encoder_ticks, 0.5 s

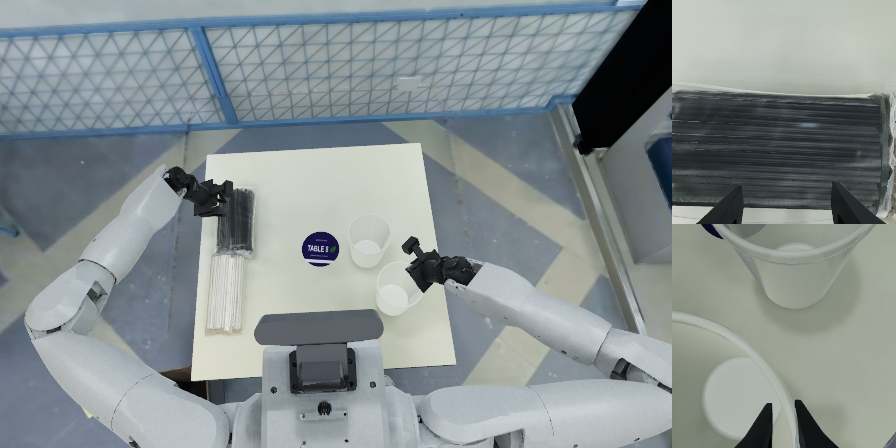R joints -43 -85 73 130 -75 -37 -6, 409 -240 195, 36 41 -84, 68 -73 -6, 12. L joints 71 57 -89 -76 25 12 64, 644 311 163, 2 -44 -90, -100 -4 0, 45. Camera 29 -25 1386, 41 -1 -91, -5 -100 -1
1555,1083,2883,3530,1192,1630,1984,12,2852,2693,1039,1180,2329,2181,2781,45

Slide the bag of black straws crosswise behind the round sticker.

1555,1083,2883,3530,1192,1630,1984,0,2851,2696,1035,1218,2320,2132,2798,46
